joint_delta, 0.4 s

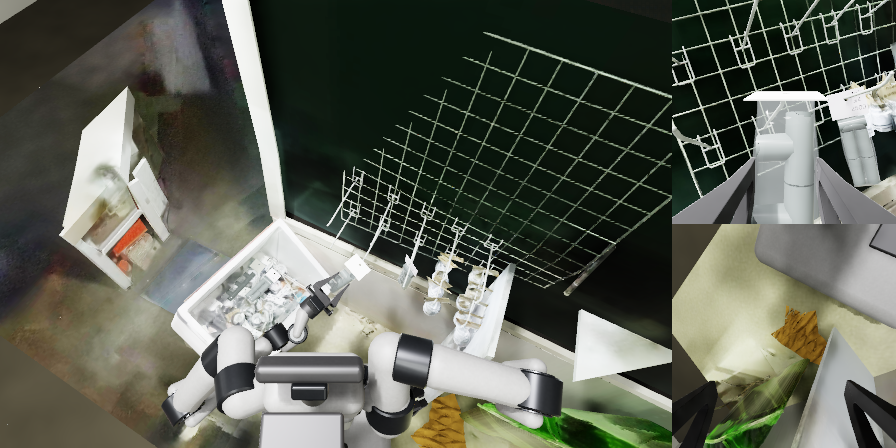R joints -61 96 -123 -142 -38 26 -59, 19 -234 578, -40 -7 -91, 84 37 -40, 89. L joints 20 51 -41 -143 -13 -17 4, 309 -54 755, 59 -75 29, -69 -66 -30, 39. Camera -126 -45 1822, 50 1 -86, 1 -100 0

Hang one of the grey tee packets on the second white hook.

L493484498527502526491488
